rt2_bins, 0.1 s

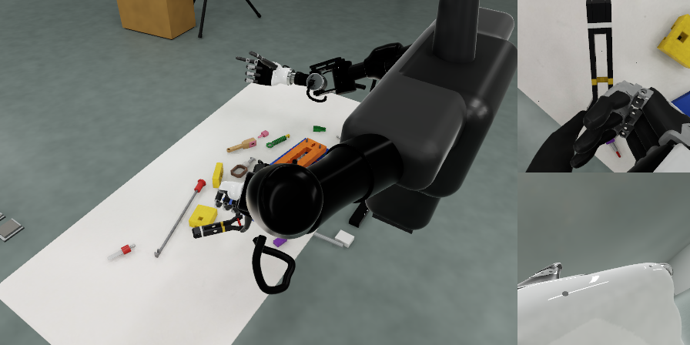R 633 -197 269, 58 47 67, 82 -33 -47, 96, tips -34 81 226, -22 195 195, -40 120 158, -60 125 150, -80 130 142. L 301 274 110, 0 0 -100, 76 -65 0, 38, tips 36 116 224, 31 172 207, 41 123 159, 61 128 151, 82 134 144. Camera -118 796 841, 43 -62 -65, -82 -57 0

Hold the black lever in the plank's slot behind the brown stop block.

0 128 128 128 128 128 128 0 128 128 128 128 128 128 128 128 128 128 128 128 128 128 128 127 128 127 128 129 127 255 128 128 128 128 128 128 128 128 128 128 128 128 128 128 128
